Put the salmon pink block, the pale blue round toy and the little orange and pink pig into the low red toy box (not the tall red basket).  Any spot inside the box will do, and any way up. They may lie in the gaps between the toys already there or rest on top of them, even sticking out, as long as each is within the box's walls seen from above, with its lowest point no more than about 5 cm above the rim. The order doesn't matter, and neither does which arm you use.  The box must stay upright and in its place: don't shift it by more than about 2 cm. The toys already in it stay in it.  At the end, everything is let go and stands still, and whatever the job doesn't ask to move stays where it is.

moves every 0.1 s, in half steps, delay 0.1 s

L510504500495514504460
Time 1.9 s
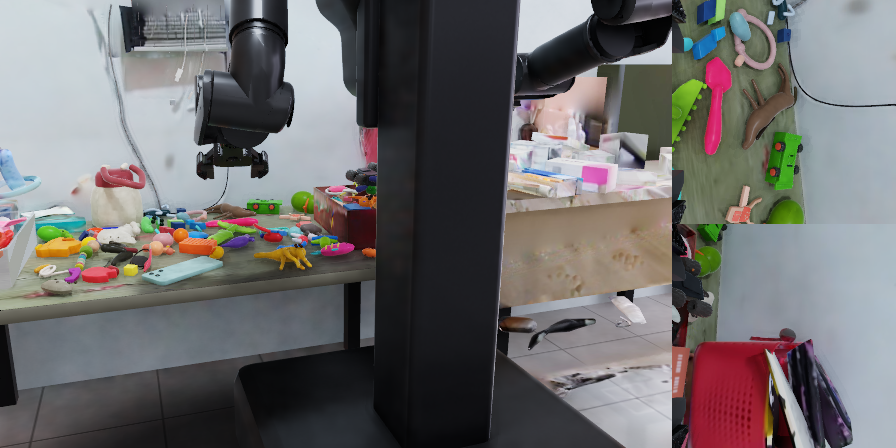C515 R554529616458528586590501544083e608474487 L439566603487561578599501516081e467513474

L520506500489528509460
L523504502488534513460
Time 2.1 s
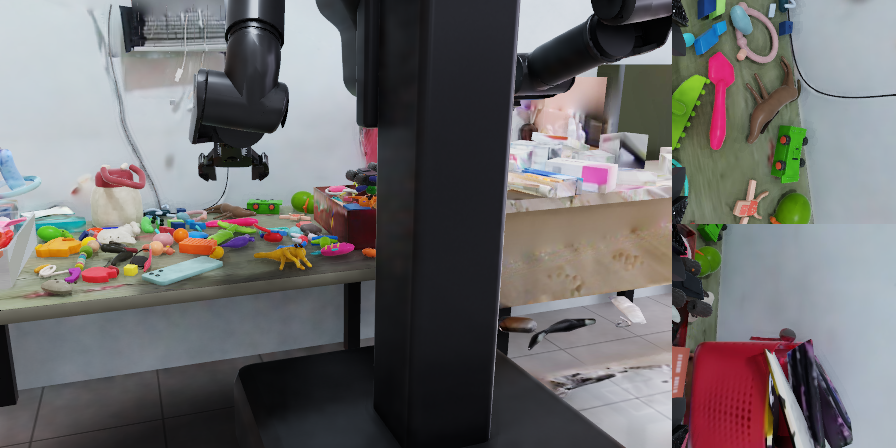C515 R554529616458528586590501544083e608474487 L440567603491563577600504508066e462512474

L525502503489534512473e410488508
L526506502489534512489e411488514
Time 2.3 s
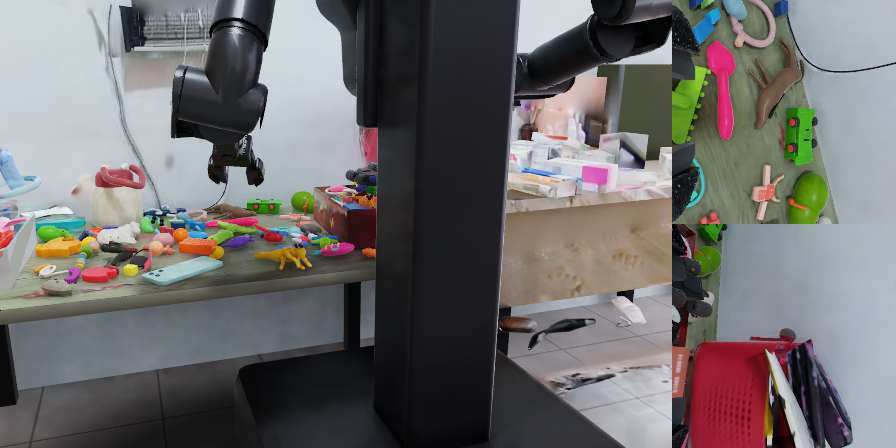C515 R554529616458528586590501544083e608474487 L443567603498566575600508495041e454511475

L524504500489534512500
L527506500487534511500
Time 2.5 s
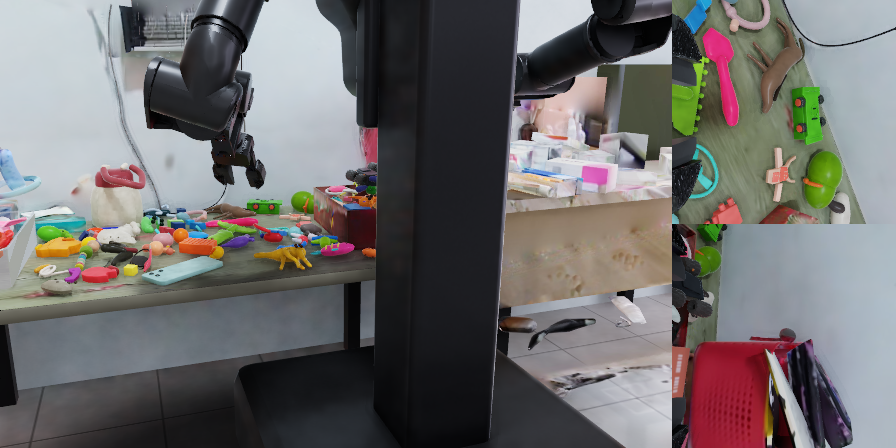C515 R554529616458528586590501544083e608474487 L446568603504569572598512483039e445510476

L525504503488534513500
L525504503488534513500
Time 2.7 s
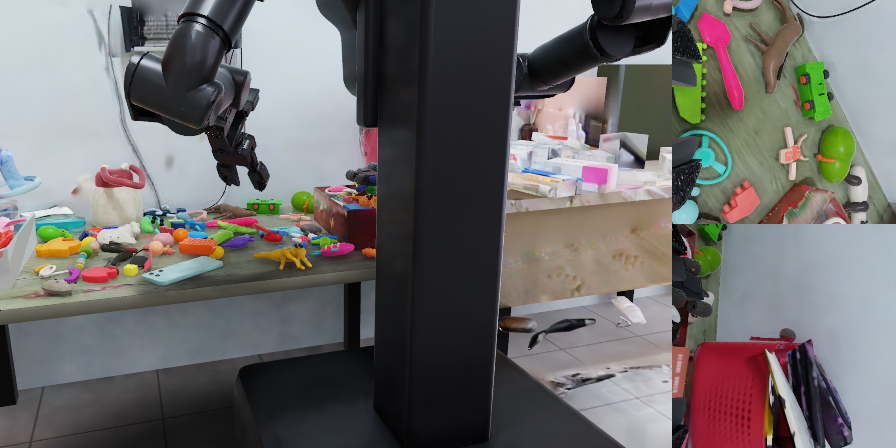C515 R554529616458528586590501544083e608474487 L448569603510573568594515471039e438509480

L526504502489534512500
L523504502489534512500
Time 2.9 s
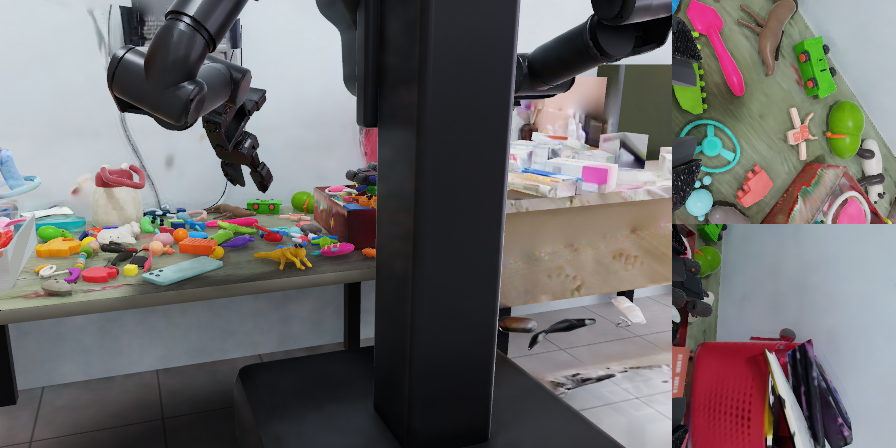C515 R554529616458528586590501544083e608474487 L451569603515576563589517459039e431507484

L522508501488534513500
L520508503488534513500
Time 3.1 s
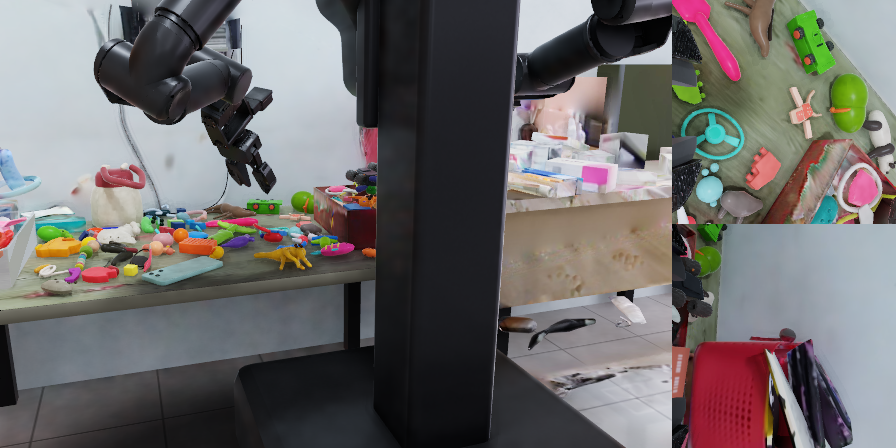C515 R554529616458528586590501544083e608474487 L455571602520581556581518444039e424505490

L522508501487534511500
L519508501487534511500
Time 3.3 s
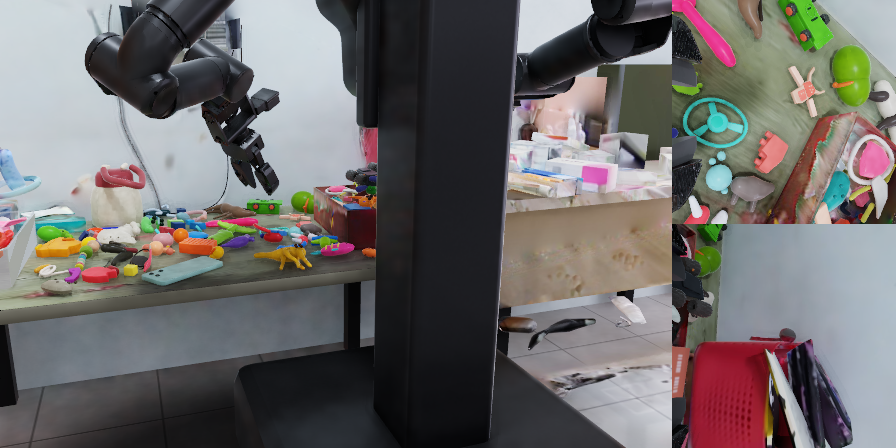C515 R554529616458528586590501544083e608474487 L457571602523583551575518436039e420503494

L516508502488534513500
L514508501488532513500
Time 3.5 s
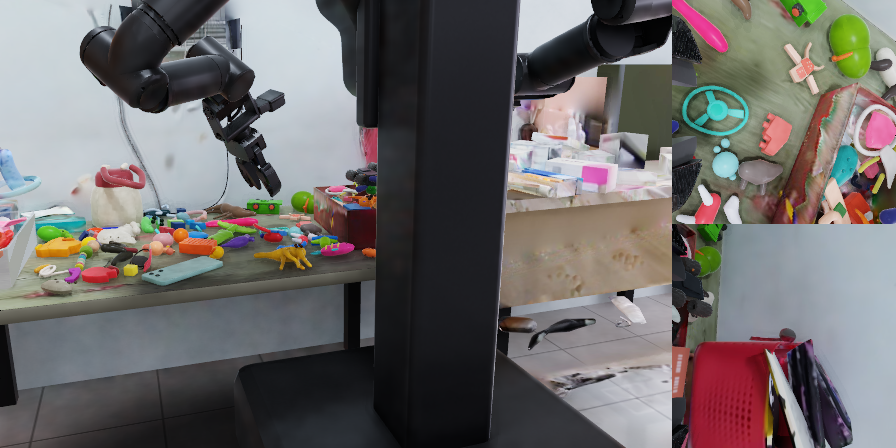C515 R554529616458528586590501544083e608474487 L459572602526586544566518427039e416502500

L516508502489532512500
L516508502489534512500
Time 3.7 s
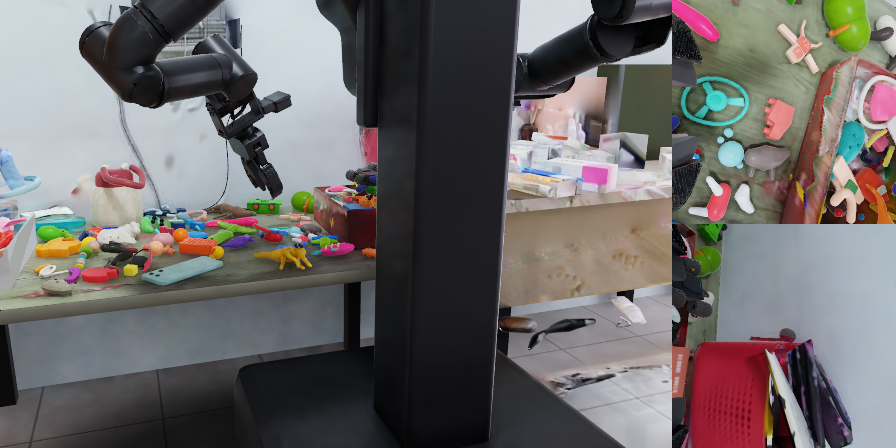C515 R554529616458528586590501544083e608474487 L461573601527589537556516419039e413500506

L518508503488534513500
L522514504489534515500
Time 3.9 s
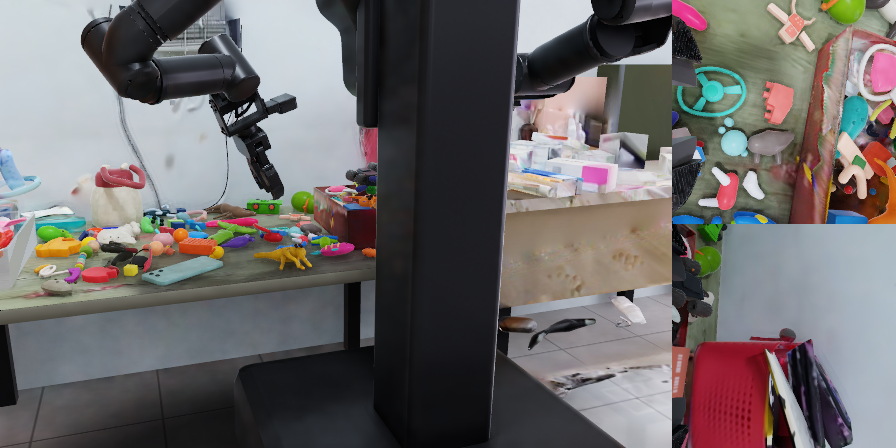C515 R554529616458528586590501544083e608474487 L463574601527592529545514412039e411499513

L529520504489534512500
L532522501487534511500
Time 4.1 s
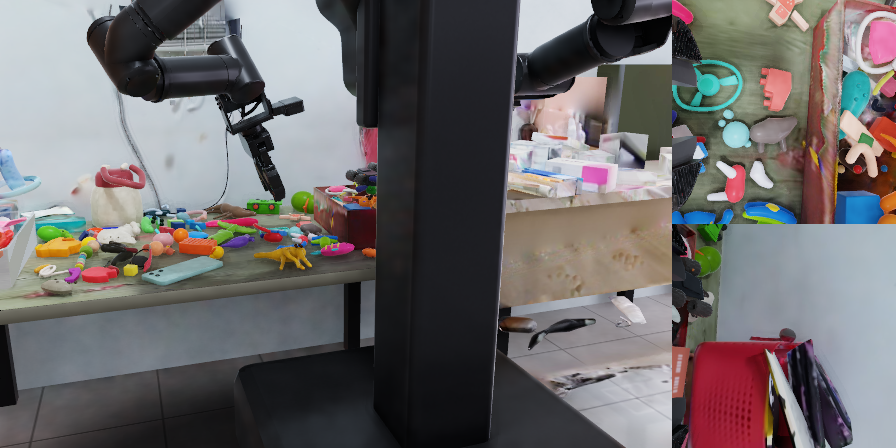C515 R554529616458528586590501544083e608474487 L466577601526594521533512406039e411498519

L525522503489532512500
L515512503495520506500
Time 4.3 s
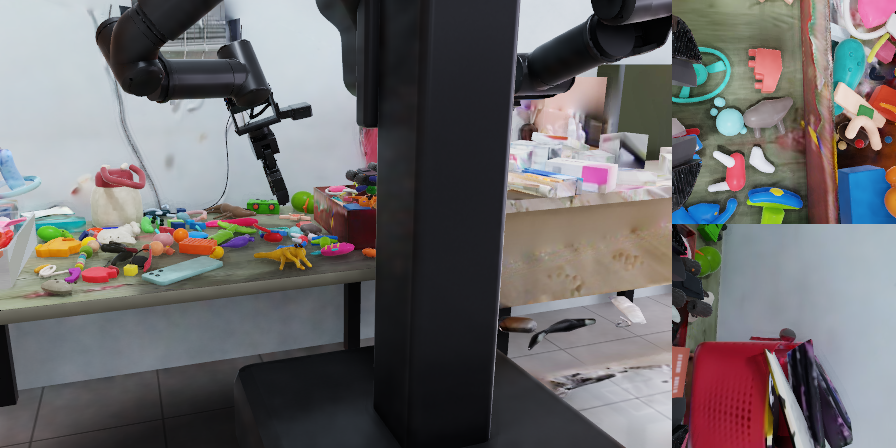C515 R554529616458528586590501544083e608474487 L469579601525596514521509403039e411498524

L512512504495518506500
L512514501492520507500
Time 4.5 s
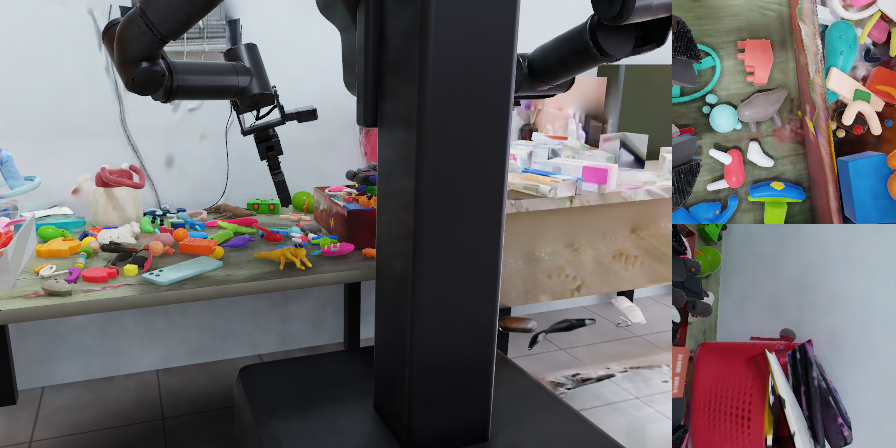C515 R554529616458528586590501544083e608474487 L469580601523597511515508401039e412498528

L516514502492520507500
L506508502496512505500
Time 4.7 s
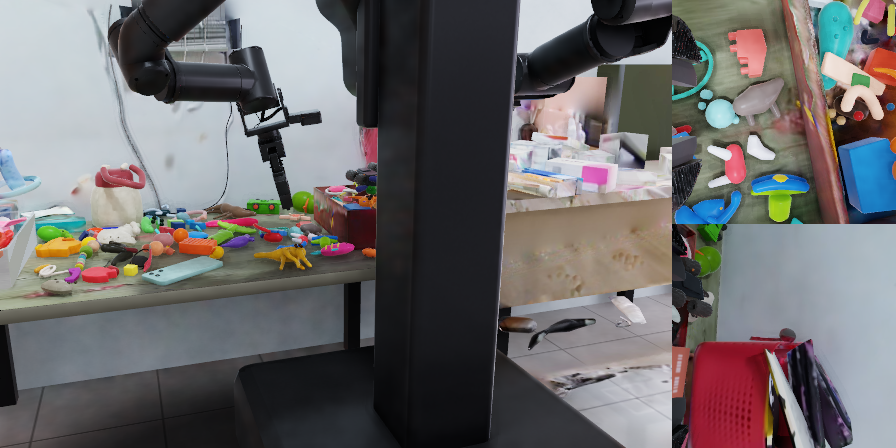C515 R554529616458528586590501544083e608474487 L471581601522597507508505400039e413498531

L506506502498510503500
L507508500496512505500
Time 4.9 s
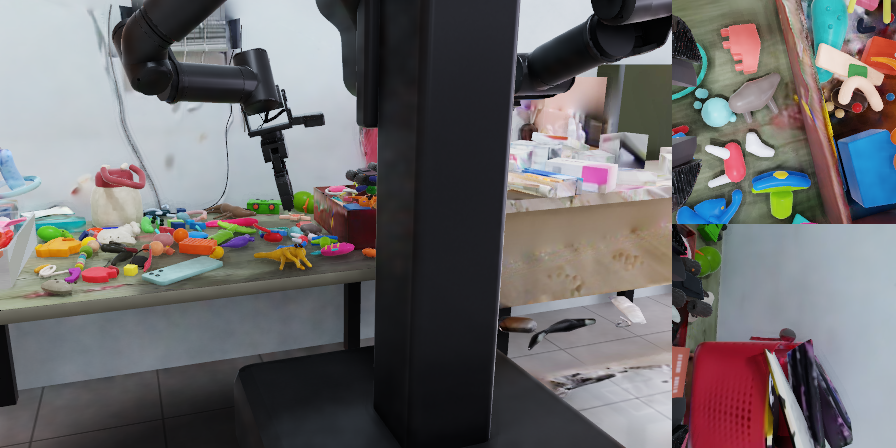C515 R554529616458528586590501544083e608474487 L472582601521598505505504400039e414498533

L512510501494514505500
L512510501494516505500
